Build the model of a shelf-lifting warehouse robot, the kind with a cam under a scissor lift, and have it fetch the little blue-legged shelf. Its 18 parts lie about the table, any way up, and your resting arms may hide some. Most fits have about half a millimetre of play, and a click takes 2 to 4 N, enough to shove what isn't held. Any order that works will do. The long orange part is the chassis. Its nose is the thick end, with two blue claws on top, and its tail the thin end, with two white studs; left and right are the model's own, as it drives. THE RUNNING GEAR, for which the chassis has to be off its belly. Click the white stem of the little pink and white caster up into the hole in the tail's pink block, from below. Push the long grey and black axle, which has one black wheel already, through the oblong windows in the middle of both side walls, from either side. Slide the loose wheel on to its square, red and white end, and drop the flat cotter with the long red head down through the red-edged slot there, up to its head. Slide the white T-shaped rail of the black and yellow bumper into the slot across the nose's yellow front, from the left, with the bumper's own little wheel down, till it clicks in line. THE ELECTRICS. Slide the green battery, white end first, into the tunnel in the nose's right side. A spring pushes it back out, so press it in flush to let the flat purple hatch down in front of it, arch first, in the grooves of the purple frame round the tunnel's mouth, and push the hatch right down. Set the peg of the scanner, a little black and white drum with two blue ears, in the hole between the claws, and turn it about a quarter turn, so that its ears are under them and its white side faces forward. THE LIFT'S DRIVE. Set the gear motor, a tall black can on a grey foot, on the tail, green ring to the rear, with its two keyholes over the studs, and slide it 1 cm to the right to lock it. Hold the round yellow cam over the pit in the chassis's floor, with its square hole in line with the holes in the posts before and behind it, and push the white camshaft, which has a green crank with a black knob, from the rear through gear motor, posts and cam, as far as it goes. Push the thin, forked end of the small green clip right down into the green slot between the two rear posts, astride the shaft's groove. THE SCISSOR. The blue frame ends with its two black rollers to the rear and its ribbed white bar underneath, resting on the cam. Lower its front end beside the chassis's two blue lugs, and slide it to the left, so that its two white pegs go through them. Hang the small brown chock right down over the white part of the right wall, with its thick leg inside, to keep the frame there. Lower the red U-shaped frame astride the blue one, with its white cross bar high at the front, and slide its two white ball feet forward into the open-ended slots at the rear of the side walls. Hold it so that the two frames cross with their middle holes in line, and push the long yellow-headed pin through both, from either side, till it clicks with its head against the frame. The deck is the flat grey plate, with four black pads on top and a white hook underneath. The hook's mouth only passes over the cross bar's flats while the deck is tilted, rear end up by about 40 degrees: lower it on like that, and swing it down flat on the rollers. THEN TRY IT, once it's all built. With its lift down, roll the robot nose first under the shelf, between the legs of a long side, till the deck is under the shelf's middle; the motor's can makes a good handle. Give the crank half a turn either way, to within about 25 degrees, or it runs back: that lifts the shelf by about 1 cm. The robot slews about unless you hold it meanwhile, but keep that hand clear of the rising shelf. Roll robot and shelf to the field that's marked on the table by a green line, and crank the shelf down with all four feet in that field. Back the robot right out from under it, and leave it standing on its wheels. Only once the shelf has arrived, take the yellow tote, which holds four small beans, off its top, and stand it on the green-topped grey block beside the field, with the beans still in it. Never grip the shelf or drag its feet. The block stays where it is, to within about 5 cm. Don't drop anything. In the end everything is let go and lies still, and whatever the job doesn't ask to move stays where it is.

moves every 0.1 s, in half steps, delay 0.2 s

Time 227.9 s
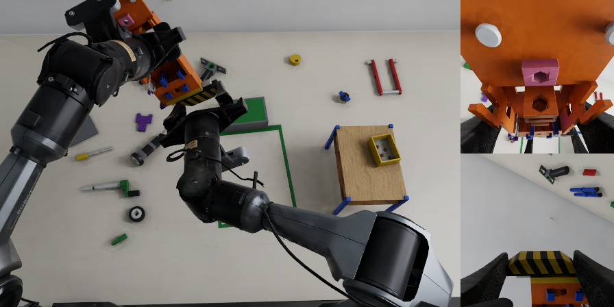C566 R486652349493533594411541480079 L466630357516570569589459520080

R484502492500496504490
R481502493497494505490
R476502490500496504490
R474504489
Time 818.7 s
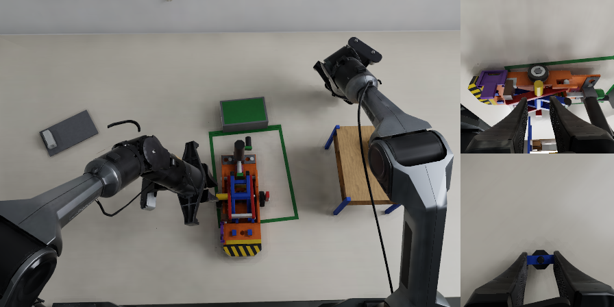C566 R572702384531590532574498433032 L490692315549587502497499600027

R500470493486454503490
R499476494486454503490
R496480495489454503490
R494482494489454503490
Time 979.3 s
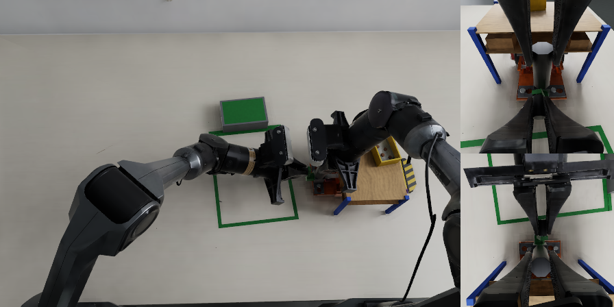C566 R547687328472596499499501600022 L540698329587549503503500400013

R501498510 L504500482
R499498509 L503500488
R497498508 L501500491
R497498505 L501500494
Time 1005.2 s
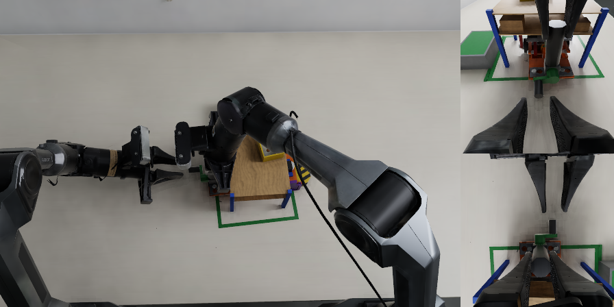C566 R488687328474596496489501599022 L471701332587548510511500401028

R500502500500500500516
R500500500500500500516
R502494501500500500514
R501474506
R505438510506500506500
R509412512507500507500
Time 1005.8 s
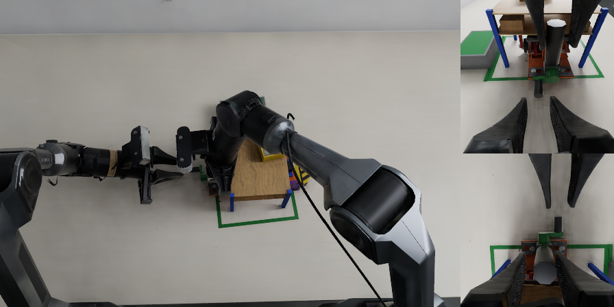C566 R489691327476597493489505599036 L471701332587548510511500401028

R516404519512510507500 L499498516507496504500
R520406524515518509500 L499496532511494509500
R531410526518530509500 L499494556519488514500
R543414526518538509500 L498492579524480517500
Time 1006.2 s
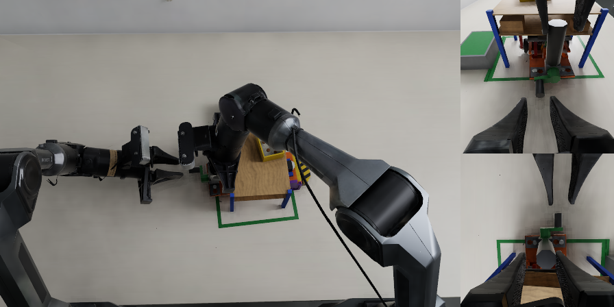C566 R491685327477597493490505599037 L471700332587548510511501401028

R550416526518544509506 L499484596530474521500
R552416530519548512506 L499480605530470523500
R535430527519536512500 L499484582523476516500
R537434523519536512506 L497482581522472518500
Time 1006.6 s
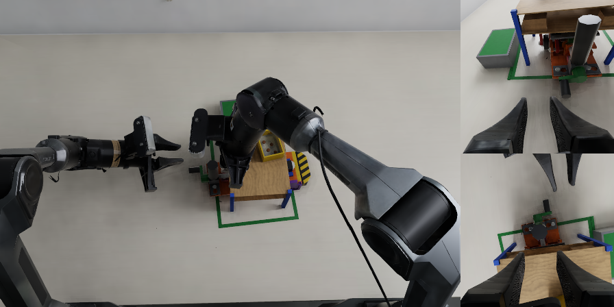C566 R498677328477597501508501600041 L470699342581554524520513403028

R545436523519540512506 L494478586522468518500
R555434522519548512508 L493468595524462522500
R559434522518552513505 L489462597524460522500
R560438521518552513508 L487456589520456522506
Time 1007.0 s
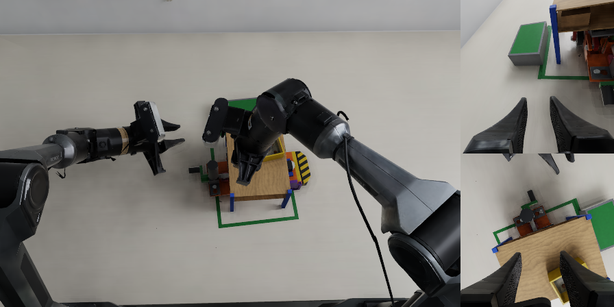C566 R506672329477597510528496596048 L470697353571558541532525409028

R560440516518552513506 L486454583516454519506
R562442515519550514506 L486452569510452518505
R560444514518550516500 L486450557507452516500
R561446512520550517500 L489450538500452514500
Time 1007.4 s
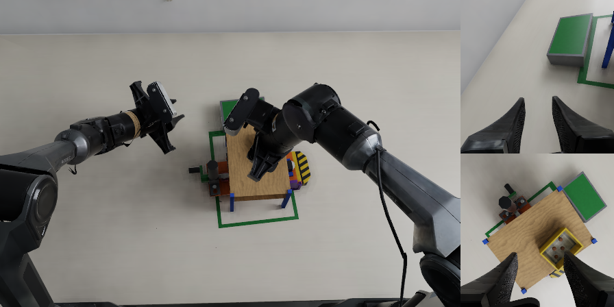C566 R516668330480596520553493584057 L468691366552560560547539421034

R561446512520550517500 L491452523495452511500
R560450509522550518500 L498458499486452508505
R561454507521550520500 L504462486482454506505
R541458509518534516500 L506474483483468501500
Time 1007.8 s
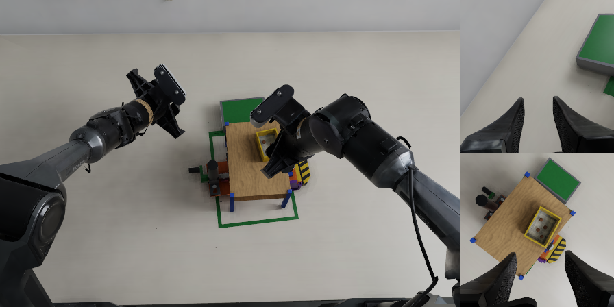C566 R526665329483594530574492567059 L467685371531564571561544434037

R540462508518534516500 L517480461474474500500
R545464507518538516500 L530484441469474497500
R546470505518540516500 L539486425464478497500
R543472506517538515500 L546486418463482496500
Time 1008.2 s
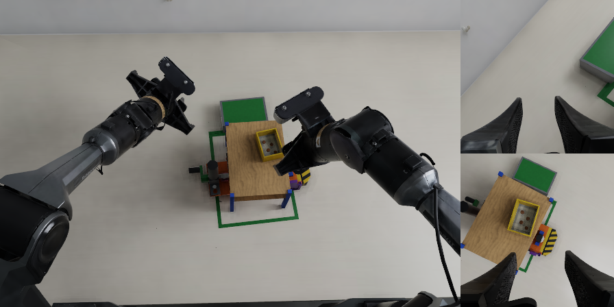C566 R534664328486592536587494550059 L468681367516572568573538443040

R534472507515528514500 L541490426468486494500
R528472508516524512500 L542492425468492494500
R523472509514520511500 L544492421468496494500
R520472510514518511500 L546490418466498493500
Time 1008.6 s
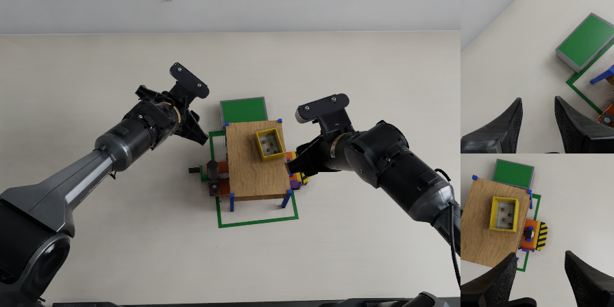C566 R541665326490591541595496532059 L474679355511583555579527445040

R513470510515512509500 L549490413466502493500
R506466513516506508500 L548490415468504494500
R502466513515504507500 L544492421471504494500
R499464513515502507500 L534492446480504497500
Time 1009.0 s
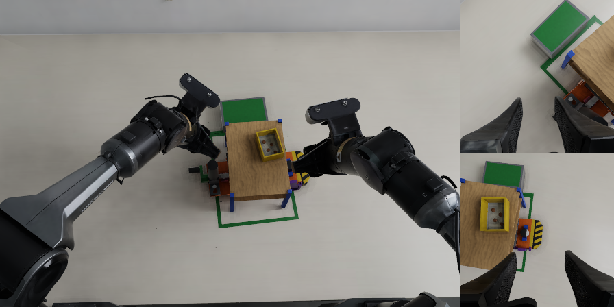C566 R544666326492590542597498524059 L480679343512590541581515443040

R499466513513502506500 L528496454483504497500
R499466513513502506500 L524500458485506498500
R498470511511500505500 L524502458485506498500
R499476509509500505500 L521502462485506498500
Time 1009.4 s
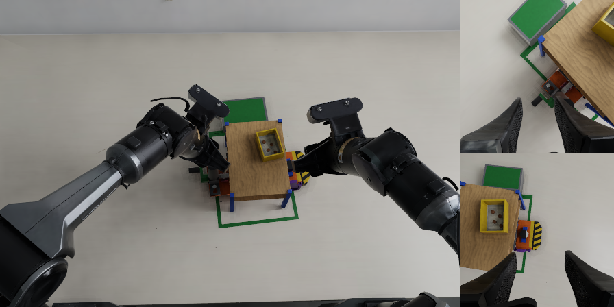C566 R544665326492590544597498523059 L484679334514594531581507441040

R499484506505500503500 L519502465487504499500
R500494504 L517500473488504500500
L515502479491504499500
L514506485493504500500
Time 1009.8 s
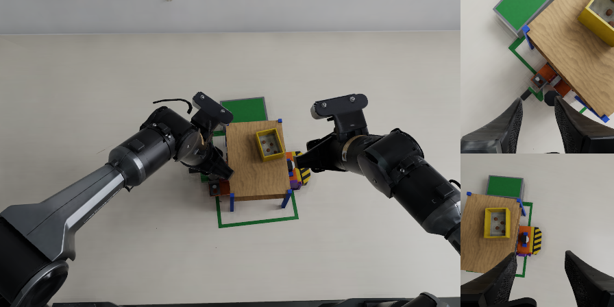C566 R544662327490587548597499523059 L486680330515596524580503440040

L516512486494504499500
L516516486493504500500
L513516487493504500500
L511514490494504501500
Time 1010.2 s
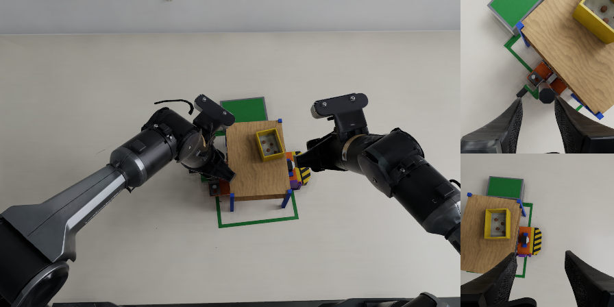C566 R544662327490587548597499523059 L487680328516596523580501440040

L510512492
L508510491
L508510491
L508510491
L507510493
L505506496
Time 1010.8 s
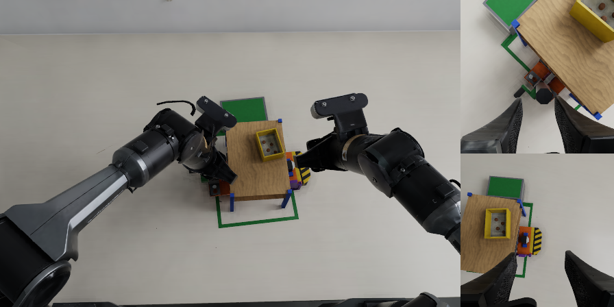C566 R544662327490587548597499523059 L487681328516596521579501439040

hold
hold
hold
hold
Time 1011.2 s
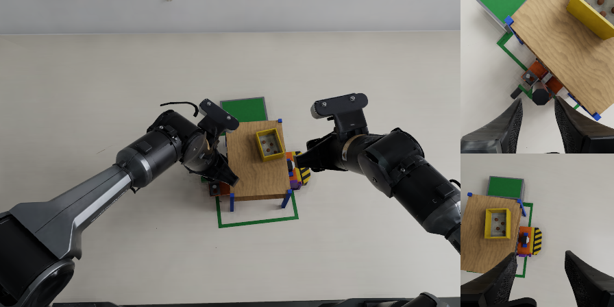C566 R544662327490587548597499523059 L488682327516597520579500438040

L504508500
L506518501501498498500
L508522503
L506522506
L504522505
L504522505
L502520504
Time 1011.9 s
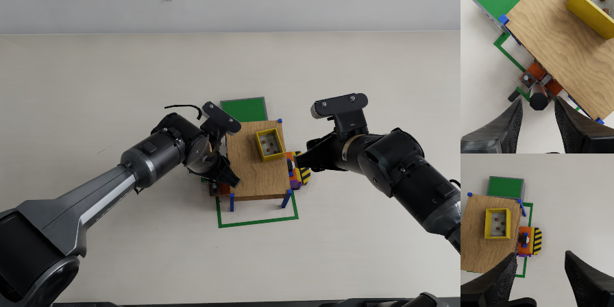C566 R544662327490587548597499523059 L489685327516597520578500438040

L502518504
L502516504
L502512504503498499461
L501508503503498499461
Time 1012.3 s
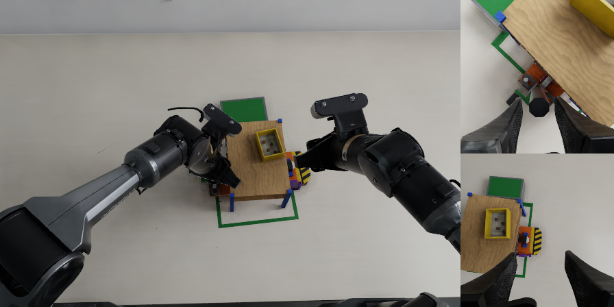C566 R544662327490587548597499523059 L489688328516597520579500438040

L499506502501498498475
L499504502501498498480
L499504502503498499480
L499504502501498498480
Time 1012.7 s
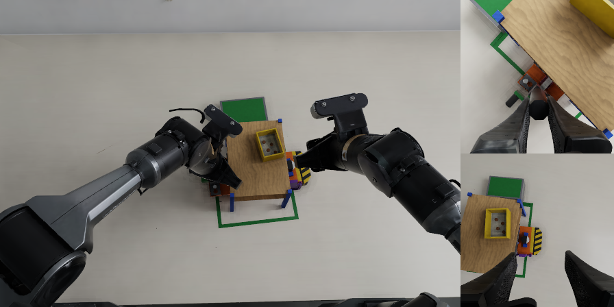C566 R544662327490587548597499523059 L490688328516597520579500438022

L497504501
L496504500
L497504498
L498504499
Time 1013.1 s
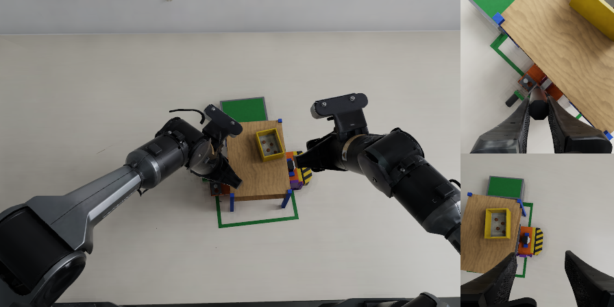C566 R544662327490587548597499523059 L490688328517596521579500438022

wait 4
L494502499
L489502498
L479502499499502502490
L471502498
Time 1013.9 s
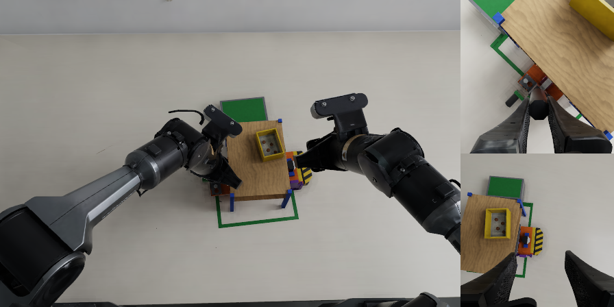C566 R544662327490587548597499523059 L490689328517596521579500439022

L460502501
L451502500498504503490
L442502502499506502490
L438502502499506502490
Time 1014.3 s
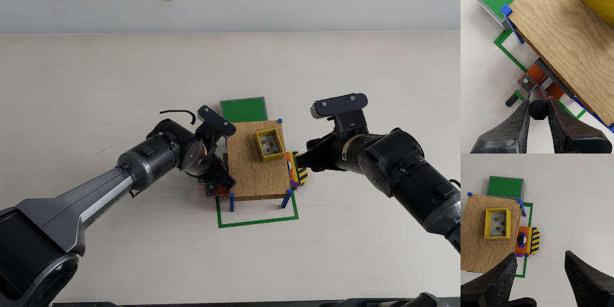C566 R544662327490587548597499523059 L487688328518596521579499438022

L435502502
L435502502501504503490
L435500502499504502490
L435500502499506502490
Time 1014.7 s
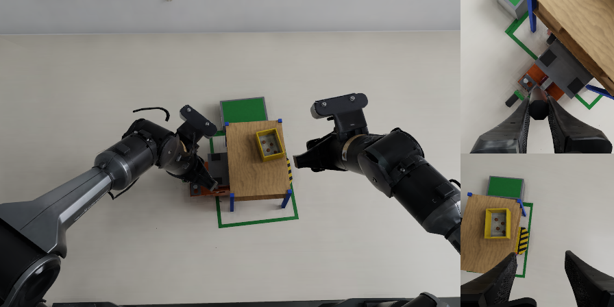C566 R544662327490587548597499523059 L478689328518596520577499436022

L434500499
L436500498
L437500496
L438500494
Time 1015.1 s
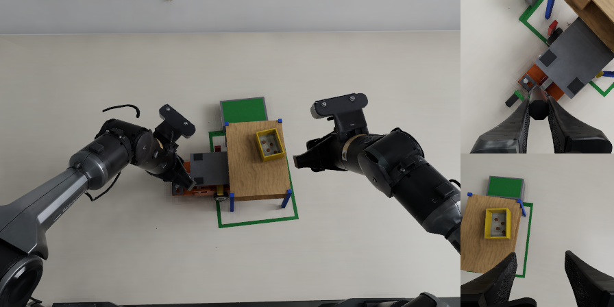C566 R544662327490587548597499523059 L468689328518596520576499435022

L438500494
L438498494
L438498494
L438498494
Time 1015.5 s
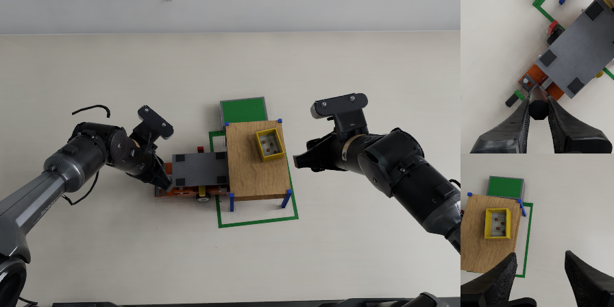C566 R544662327490587548597499523059 L458689327518596520576499434022

L436498493
L440498494
L458498493
L465498492
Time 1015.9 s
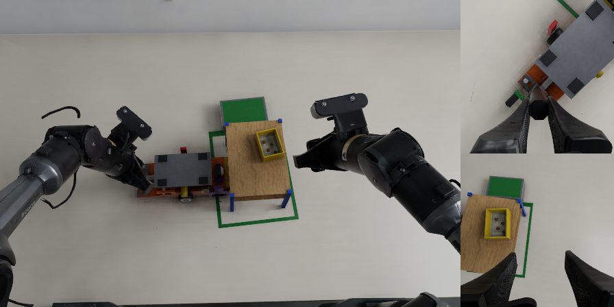C566 R544662327490587548597499523059 L448689327518596520575499434022

L469498493
L469498493
L478498494
L483498494
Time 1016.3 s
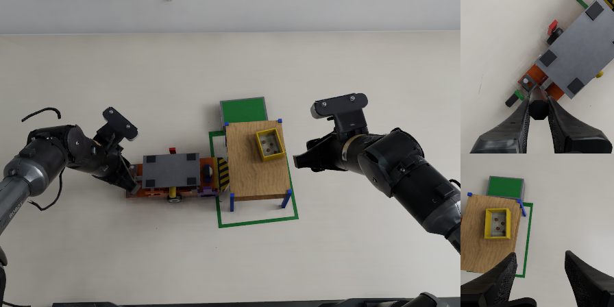C566 R544662327490587548597499523059 L443689327519596520575499434022

L483496494
L481498493
L483498494
L483498494
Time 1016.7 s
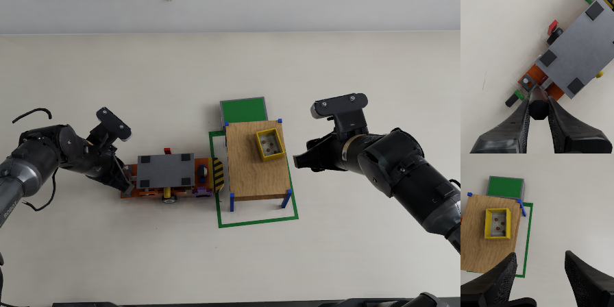C566 R544662327490587548597499523059 L440689327519596520575499434022

L484496492
L488496493
L493496493
L496496495
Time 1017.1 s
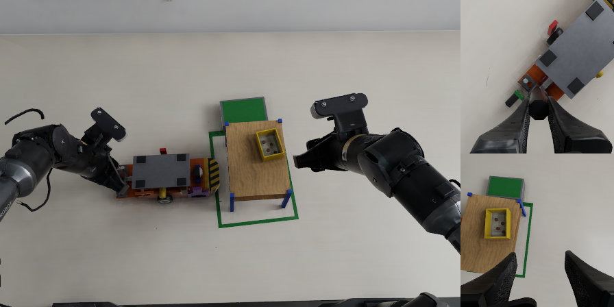C566 R544662327490587548597499523059 L438689326519596520575499434022

L497496493
L498496496
L499498497
hold
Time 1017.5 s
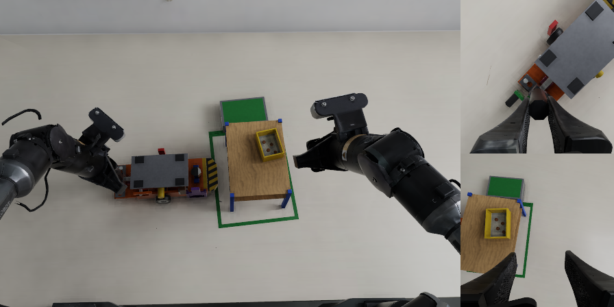C566 R544662327490587548597499523059 L437689326518596520576499434022

hold
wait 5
R481506507496500500500 L496500500
R460512515491500499500 L488500500
R440520521488500500506 L479502499
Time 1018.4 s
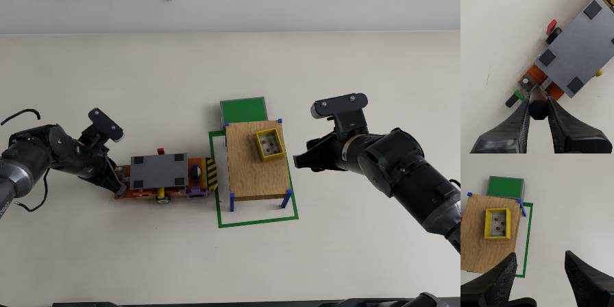C566 R544662328490587548597499523059 L437689326519596520575499434022

R426526520485500498506 L472502499
R445522513488500497500 L478502498
R444524510489500495500 L477502500
R440526510489502495500 L475502499
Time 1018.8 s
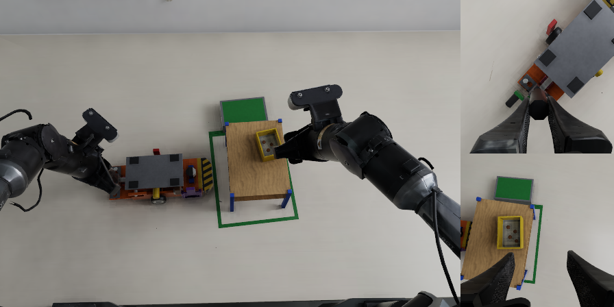C566 R534665332489590543597500524065 L434689326519596519575499434022

R455522505490502496500 L479502499
R461520502493502496500 L482502498
R464520501493500496500 L484502499
R474514500496500495500 L488502500500498500516
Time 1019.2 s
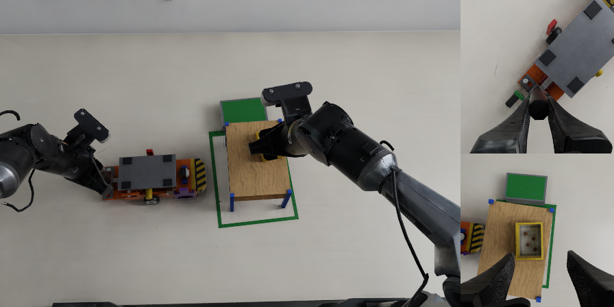C566 R525669334490592538597501523065 L430689326519596519575499434022

R488508497 L493502500500498500516
R499502494 L497502501500500500514
R503498495 L497500505
R503498495 L496500507
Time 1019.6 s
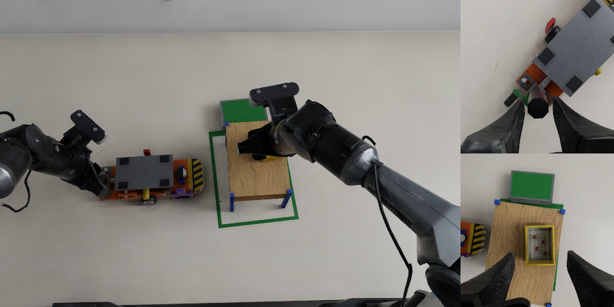C566 R521671335491593536597501523065 L429689325519596518575498434036

R503500495 L497500508
R504500498 L497500508
L497494505
L498490503
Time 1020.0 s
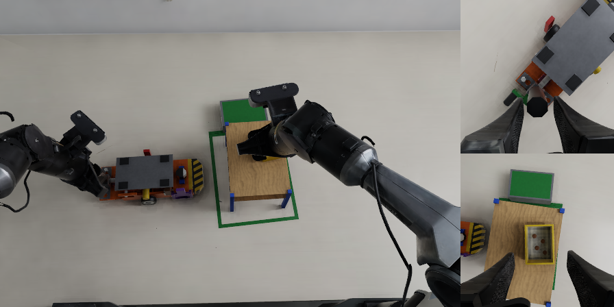C566 R521671334492593536597500523065 L429689324519596518575498433037

L494468499
L489446495
L486434492
L486438492
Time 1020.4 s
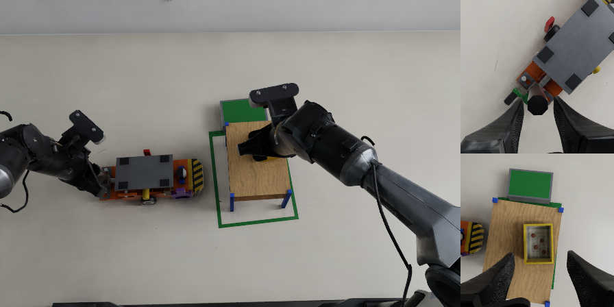C566 R521671334492593536597499523065 L428687324520596518575497434037

L488448493
L490466496
L490472496
L490474496
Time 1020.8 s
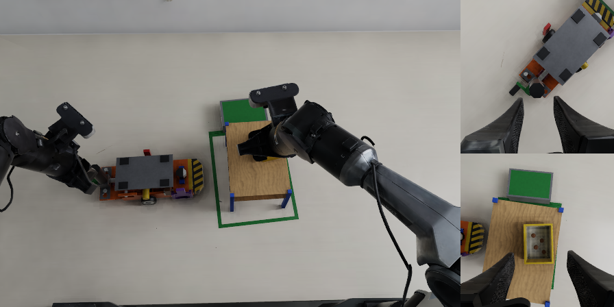C566 R521671334492593536597499523065 L427678323520596519575497434037

L489472498
L491472499
L491474499
L491474499
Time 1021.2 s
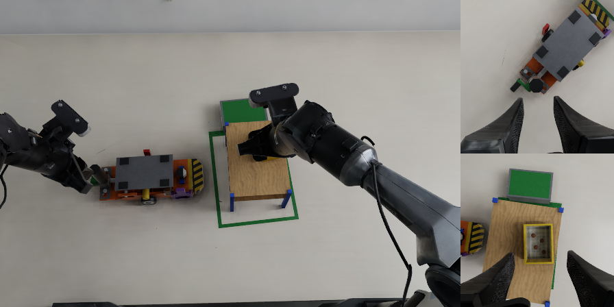C566 R521671334492593536597499523065 L426675322520596518575497434037

L491474499
L493480500
L494486501
L493490503
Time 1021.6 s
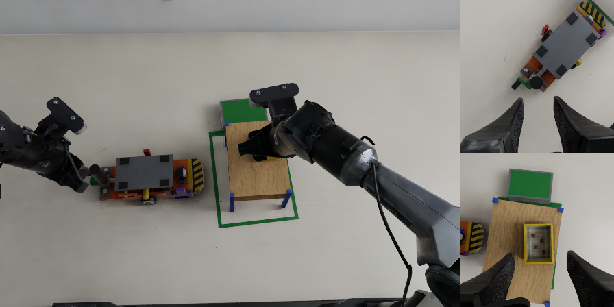C566 R521671334492593536597499523065 L426672322520596518575497434037

L493492503
L496494502
L497496501
hold
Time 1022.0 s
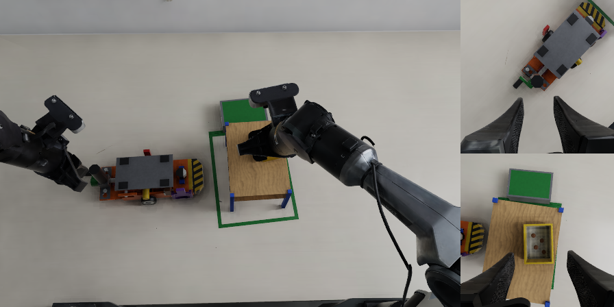C566 R521671334492593536597499523065 L425671322519596519575498434037

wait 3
R497510505
R495520511
R495530516
R494536517501500503500
